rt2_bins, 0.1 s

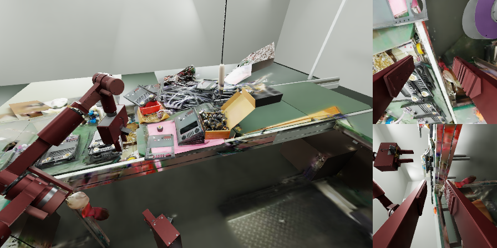R 412 135 37, 72 69 -11, -10 -6 -99, 26. L 676 287 141, 1 0 -100, -100 6 -1, 55. Base. Camera 139 0 638, 81 -1 -58, -1 -100 0

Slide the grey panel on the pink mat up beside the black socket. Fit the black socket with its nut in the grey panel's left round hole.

0 128 128 128 128 128 128 184 128 128 128 128 128 128 104 131 131 126
